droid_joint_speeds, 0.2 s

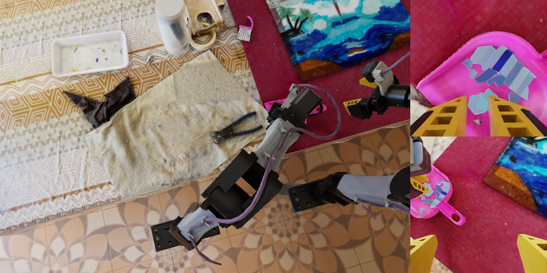R joints -47 88 66 -63 -38 -81, 264 -364 139, 49 37 -79, 59 -81 -1, 84. L joints -57 122 85 -26 -5 -13, 279 -180 22, 31 -32 -89, -68 -73 2, 19. Camera 129 131 802, 18 -5 -98, -26 -97 0

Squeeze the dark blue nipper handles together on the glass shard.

[0.00, 0.01, 0.00, 0.00, -0.01, -0.01, 0.10, 0.00, 0.02, 0.04, -0.05, 0.01, 0.00, 0.85]
